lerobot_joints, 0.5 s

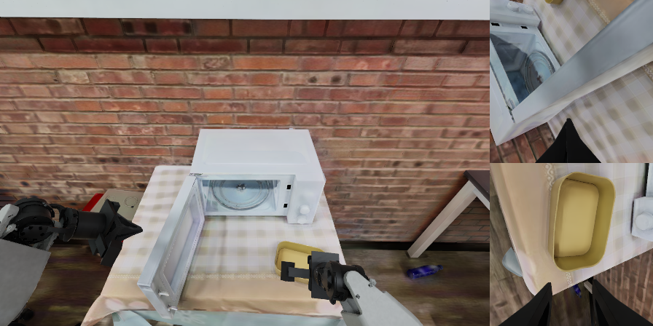R joints 5 -24 26 123 81 -39 82, 441 -133 174, 46 0 -89, 88 -10 46, 35. L joints -8 45 10 -113 -21 -36 71, 492 325 304, 37 -60 -71, -52 50 -69, 0. Torso joints -205. Base. Camera 156 60 830, 74 0 -67, 0 -100 0
{"right_j1.pos": 5.0, "right_j2.pos": -24.0, "right_j3.pos": 25.6, "right_j4.pos": 122.8, "right_j5.pos": 81.0, "right_j6.pos": -39.4, "right_j7.pos": 81.6, "right_grip.pos": 38, "left_j1.pos": -7.8, "left_j2.pos": 45.0, "left_j3.pos": 10.2, "left_j4.pos": -113.4, "left_j5.pos": -21.1, "left_j6.pos": -36.1, "left_j7.pos": 70.7, "left_grip.pos": 0, "t1.pos": -205.0, "forward.pos": 0.0, "left.pos": 0.0, "turn_left.pos": 0.0}

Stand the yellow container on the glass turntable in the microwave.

{"right_j1.pos": 5.0, "right_j2.pos": -24.0, "right_j3.pos": 25.6, "right_j4.pos": 122.8, "right_j5.pos": 81.0, "right_j6.pos": -39.4, "right_j7.pos": 81.6, "right_grip.pos": 39, "left_j1.pos": -7.8, "left_j2.pos": 45.0, "left_j3.pos": 10.2, "left_j4.pos": -113.4, "left_j5.pos": -21.0, "left_j6.pos": -36.1, "left_j7.pos": 70.7, "left_grip.pos": 0, "t1.pos": -205.0, "forward.pos": 24.6, "left.pos": 3.7, "turn_left.pos": 0.1}
